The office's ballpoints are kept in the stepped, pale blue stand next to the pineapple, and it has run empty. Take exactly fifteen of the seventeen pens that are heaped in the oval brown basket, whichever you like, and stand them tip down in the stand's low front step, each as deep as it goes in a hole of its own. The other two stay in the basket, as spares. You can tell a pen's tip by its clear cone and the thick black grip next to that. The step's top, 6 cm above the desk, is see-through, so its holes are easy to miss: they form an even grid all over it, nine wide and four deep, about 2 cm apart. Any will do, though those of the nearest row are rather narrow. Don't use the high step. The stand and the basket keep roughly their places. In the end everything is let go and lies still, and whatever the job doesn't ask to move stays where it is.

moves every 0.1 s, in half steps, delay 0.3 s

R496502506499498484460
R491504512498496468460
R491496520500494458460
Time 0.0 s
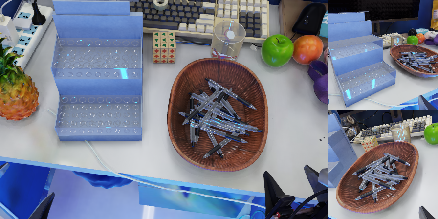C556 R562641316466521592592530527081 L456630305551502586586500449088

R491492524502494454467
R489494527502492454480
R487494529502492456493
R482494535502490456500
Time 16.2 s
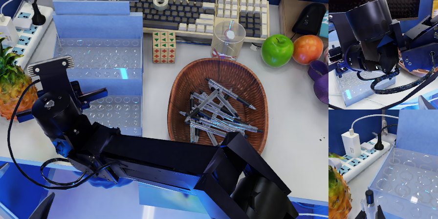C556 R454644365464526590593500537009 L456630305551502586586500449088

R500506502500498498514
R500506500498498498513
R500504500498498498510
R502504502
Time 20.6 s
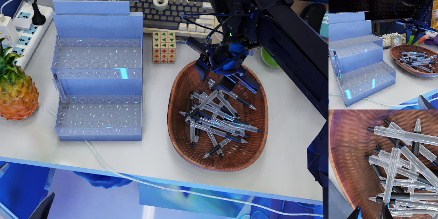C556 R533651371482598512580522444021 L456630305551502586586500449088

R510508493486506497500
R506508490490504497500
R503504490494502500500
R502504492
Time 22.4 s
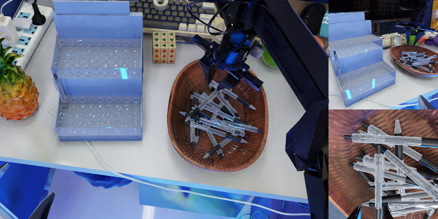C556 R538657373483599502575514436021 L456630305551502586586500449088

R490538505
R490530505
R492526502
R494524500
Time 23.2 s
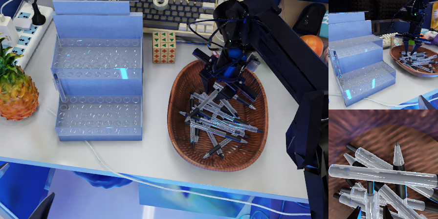C556 R537667374482598502575515436021 L456630305551502586586500449088

R498506500500498500479
R498506498500498500479
R498506500500498500491
R500504498500498498492
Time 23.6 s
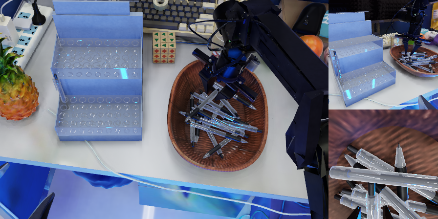C556 R537668374482598502575515436010 L456630305551502586586500449088

R500504498500498498492
R500494496
R502484494
R504470492
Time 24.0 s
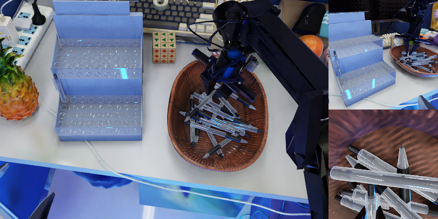C556 R537668375481598502576516436009 L456630305551502586586500449088

R504456492
R504434490
R507422486
R507414484
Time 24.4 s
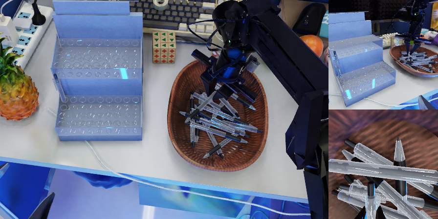C556 R537665373482598500576514436009 L456630305551502586586500449088

R509410482
R507442486
R506482490
R504504496
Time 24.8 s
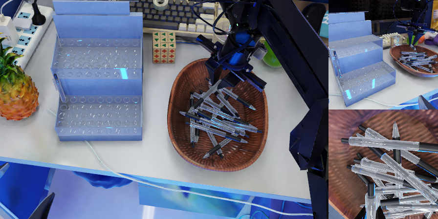C556 R538649371481598503576516437009 L456630305551502586586500449088

hold
hold
hold
R490492501514492505492
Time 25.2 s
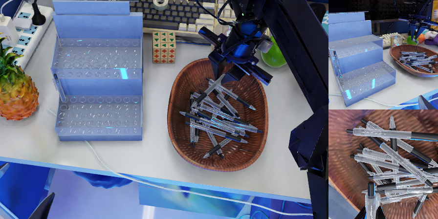C556 R538647370482598502576515437009 L456630305551502586586500449088

R478486501528484509492
R460468508539478514492
R447460513545478516492
R436462507543478514492
R426458504543478514492
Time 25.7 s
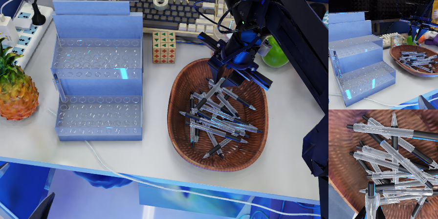C556 R536646368479597511580524445009 L456630305551502586586500449088

R422456502543478512492
R424458502542480510492
R450470505530488506492
R450470503532490506492
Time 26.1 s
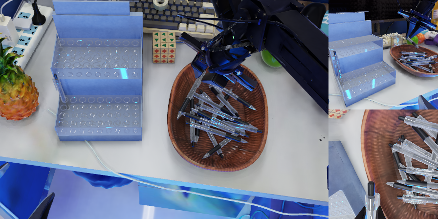C556 R523641367468590530584542465009 L456630305551502586586500449088

R440470499536488504492
R448470501530490504492
R444468503532490506492
R440470501538490504492
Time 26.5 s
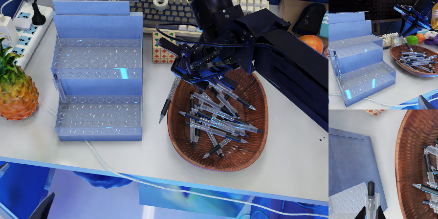C556 R512638365463583543586548481009 L456630305551502586586500449088

R450470501532492504492
R444466501534490504492
R440466501540490504492
R452472502532494504492
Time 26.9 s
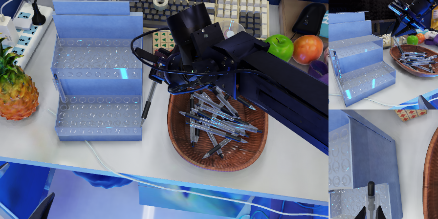C556 R501635363458574553586551497009 L456630305551502586586500449088

R448470501534492504492
R446468503542492502492
R440470501548492500492
R438470501548492500492
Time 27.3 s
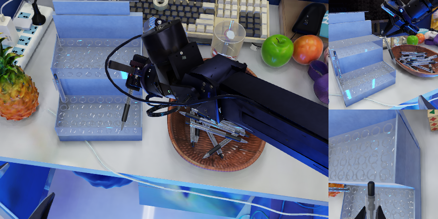C556 R492633363455563563586550511009 L456630305551502586586500449088

R448474505548494498492
R452476506550496499492
R456476506550496499492
R460476504550498499492
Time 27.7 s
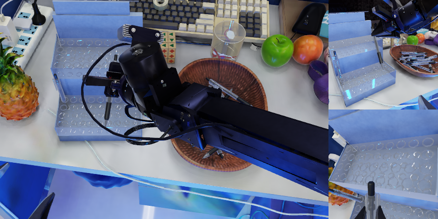C556 R481631362452545575586542530009 L456630305551502586586500449088

R466476506550500499492
R468476504550500497492
R472476505548502496492
R476474503548504496492
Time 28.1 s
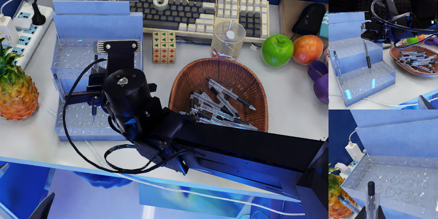C556 R473630362451524584586528543009 L456630305551502586586500449088

R480476503548506496492
R482476503550506497492
R490474503534504502492
R492474502522502503492
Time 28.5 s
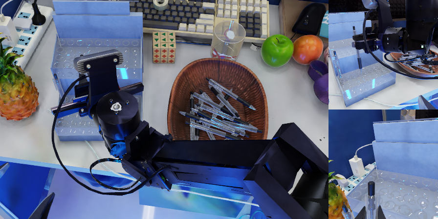C556 R468631362452503588587510547009 L456630305551502586586500449088

R490474503516502505492
R486484501514502503492
R486490501508502504492
R488488503506500504492
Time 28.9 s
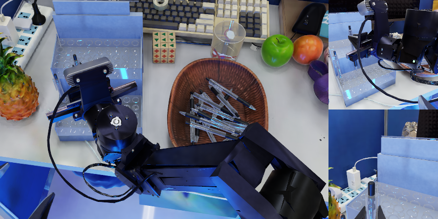C556 R465629364454490588588500547009 L456630305551502586586500449088

R492488504504500504492
R496490502
R500492500
R500490500
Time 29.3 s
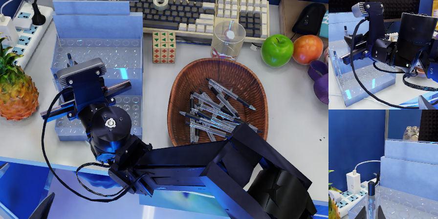C556 R463629364454488588589499546009 L456630305551502586586500449088

R500490500
R500490500
R500492500
R500496500
hold
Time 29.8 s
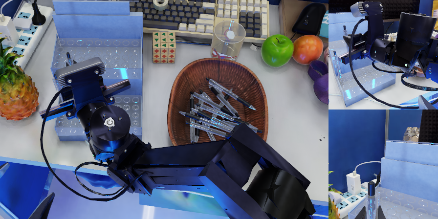C556 R463629364454488588589499546009 L456630305551502586586500449088

hold
hold
R502504502
R504510504
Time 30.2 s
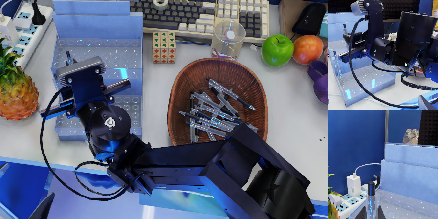C556 R463628364454487588589500546009 L456630305551502586586500449088

R504514504
R502516502
R502518500
R502514500
R500514500
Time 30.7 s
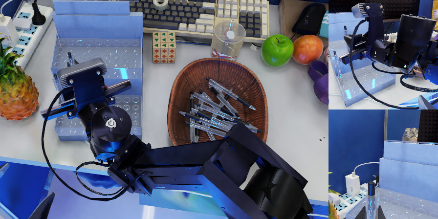C556 R464630365455486588589500546009 L456630305551502586586500449088

R500516502
R500518502
R502516502
R502514502
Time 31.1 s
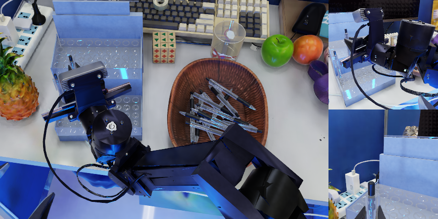C556 R464633365455487588589500546009 L456630305551502586586500449088

R500516500
R498518500
R498516500
R500516500
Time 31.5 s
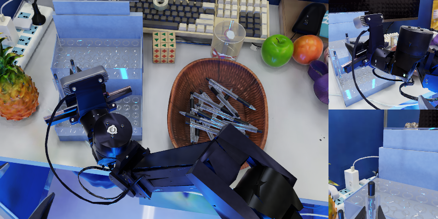C556 R464636365455487588589500545009 L456630305551502586586500449088

R500508500
R500508500
R500512502
R498516502
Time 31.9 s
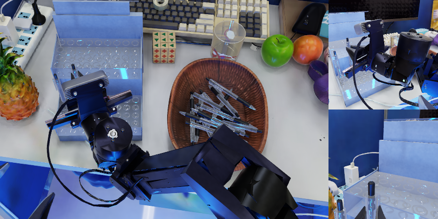C556 R464638365455487588589499545009 L456630305551502586586500449088

R498518502
R498514500
R500514500
R500514500
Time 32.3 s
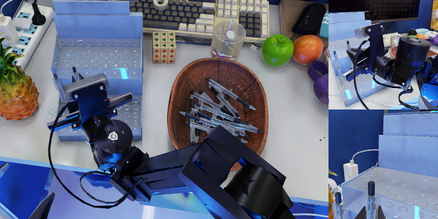C556 R464641365455487588589499545009 L456630305551502586586500449088

R500514502
R498516502
R498508500502500500514
R498504500502498500513
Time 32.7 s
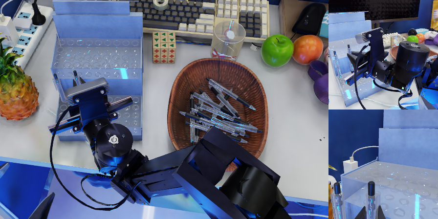C556 R464644365455487588589499545009 L456630305551502586586500449088

R500498500500498500509
hold
hold
hold
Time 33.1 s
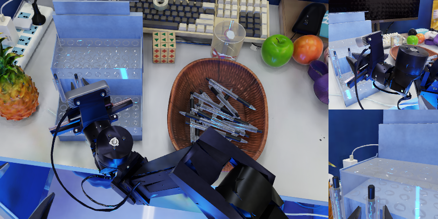C556 R464645366455486588589500545021 L456630305551502586586500449088

hold
hold
hold
hold
hold
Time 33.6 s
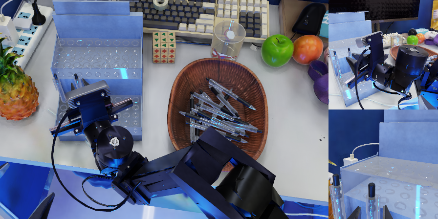C556 R464646366454487588589499546021 L456630305551502586586500449088

hold
hold
R506498490
R513496483
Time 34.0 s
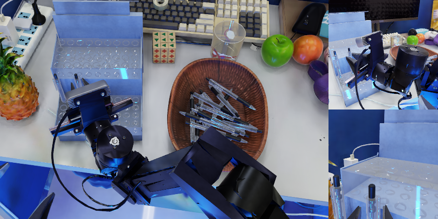C556 R464645366454487588589499546021 L456630305551502586586500449088

R521492479495506490500
R525492477487512477500
R535496480482514469500
R545508482478514465500
R559518485476512463500
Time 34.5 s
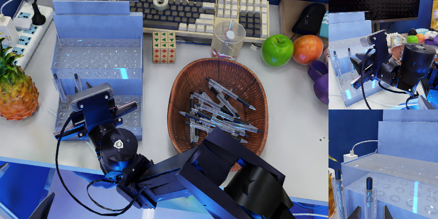C556 R467644362456493589590495544021 L456630305551502586586500449088

R569520485476512463500
R577520490476510463500
R581522492476510463500
R552518497485506475500
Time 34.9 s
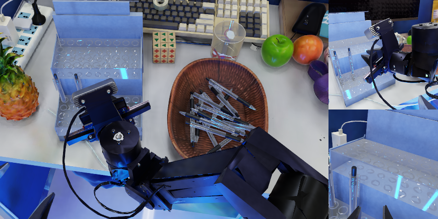C556 R479644358463518591589480540021 L456630305551502586586500449088

R550520495485504473500
R564522493480504469500
R548512496485504477500
R548516496483502475500
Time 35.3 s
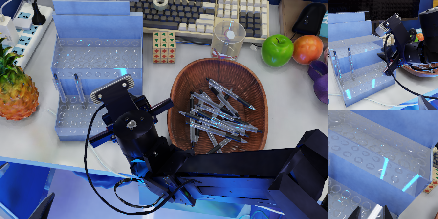C556 R489646357470532590587470540021 L456630305551502586586500449088

R560522493478500469500
R570520494474500467500
R570520494472500465500
R560520493472498465500
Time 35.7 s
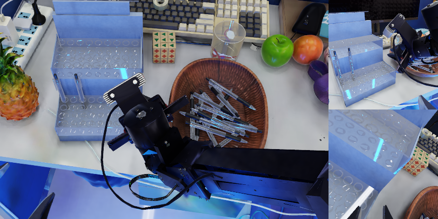C556 R501647356479549584581460543021 L456630305551502586586500449088

R554518493470496464500
R550516493470496464500
R549514490470494466500
R545516490468494468500
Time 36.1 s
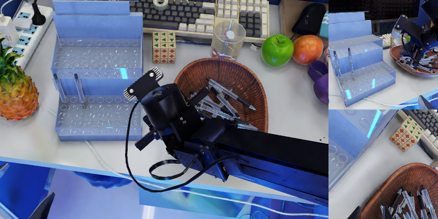C556 R512649356489565575573454551021 L456630305551502586586500449088

R543518490466494466500
R539520490464492466500
R539520488464490468500
R537518488463490470500
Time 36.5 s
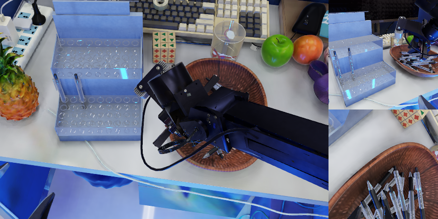C556 R519650355500579561562452562021 L456630305551502586586500449088

R533516488463490470500
R529516485461490472500
R529516485459490472500
R529514485459488474500
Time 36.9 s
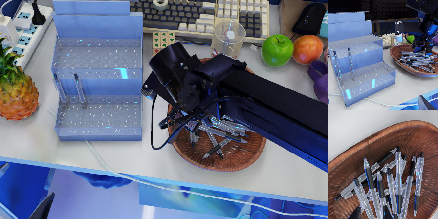C556 R525651355512589544551457574021 L456630305551502586586500449088

R527514483459488474500
R521510485473492483500
R519510483471492483500
R517506487465490482500
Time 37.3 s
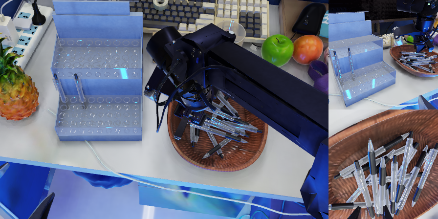C556 R529652355522595524541469586021 L456630305551502586586500449088

R523510485465490482500
R527510481471492485500
R519506485483494489500
R511506489490496494500
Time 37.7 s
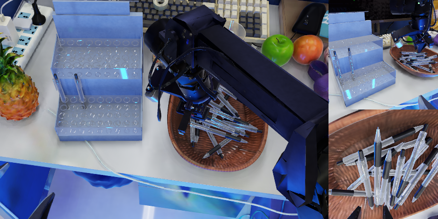C556 R531652354529595509535481592021 L456630305551502586586500449088

R506506492494498496500
R504506494494498496500
R504506494494498496500
R504506492494498496500
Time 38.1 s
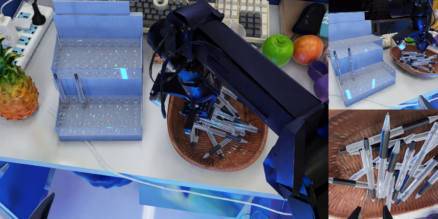C556 R532652353531595505533485593021 L456630305551502586586500449088

R504504494
R502502498
hold
hold
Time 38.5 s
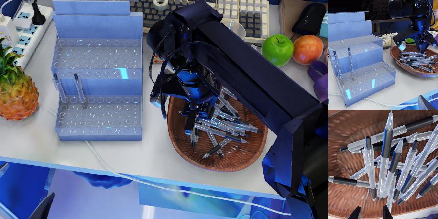C556 R533653352532595503532486594021 L456630305551502586586500449088

hold
hold
R490512501
R478524501
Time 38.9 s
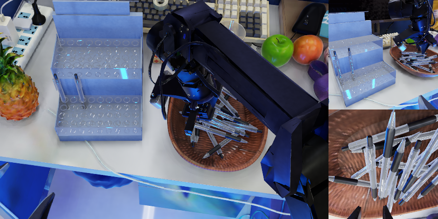C556 R533653352533594502531487594021 L456630305551502586586500449088

R472542503
R474550505504498502500
R490550505
R500544506
R504532506
